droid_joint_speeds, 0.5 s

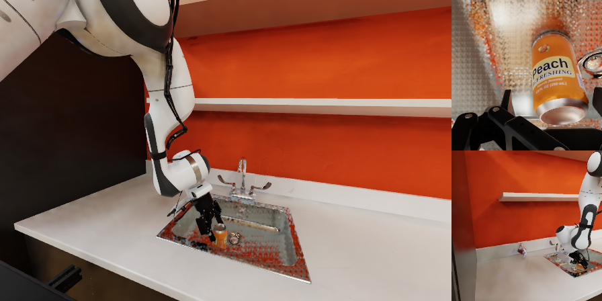R joints -13 32 0 -126 -65 145 135, 491 -189 83, -5 -51 -86, 100 -6 -3, 88. Camera 12 -326 498, 95 25 -17, 26 -97 5

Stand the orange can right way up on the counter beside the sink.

[-0.01, 0.05, -0.02, 0.03, -0.02, 0.04, 0.00, 0.00]
